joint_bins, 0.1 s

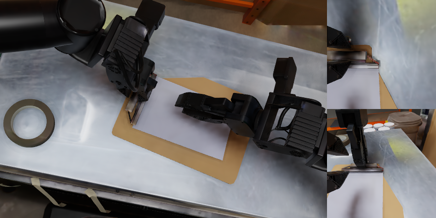R joints -70 -73 85 -118 -155 29 -22, 375 -79 110, 16 75 -64, -13 -63 -77, 29. L joints -85 32 -98 -94 159 36 66, 402 27 24, -2 -14 -99, -20 -97 14, 25. Camera 146 40 860, 27 -10 -96, 18 -97 15

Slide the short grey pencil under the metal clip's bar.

128 128 128 128 128 128 128 75 128 128 128 128 128 128 128 82
